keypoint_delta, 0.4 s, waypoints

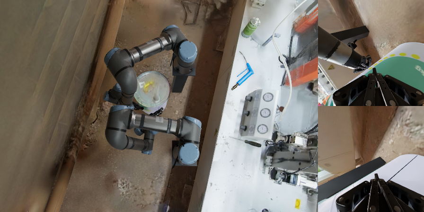R 24 1777 330, 58 50 64, -57 81 -11, 0. L -137 1734 327, 83 52 -21, -33 76 56, 0. Camera 1435, 0 98 20, 100 0 0

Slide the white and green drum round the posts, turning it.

R491494523494505502499498503 L495503532502492488501490490
